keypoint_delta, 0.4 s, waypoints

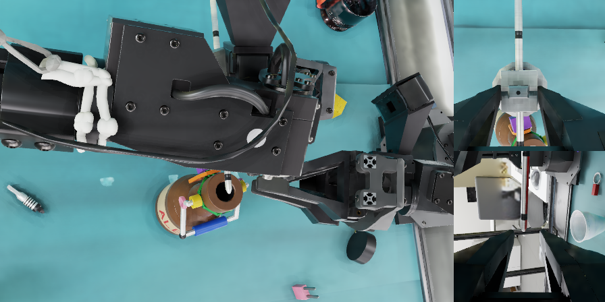R 211 425 80, -96 26 8, 26 96 4, 19. L 165 423 180, 18 85 50, 97 -24 6, 28. Camera 696, 36 90 23, 93 -37 0

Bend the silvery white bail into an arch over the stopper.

R469509499498489501498498501 L500499502474504503527491506
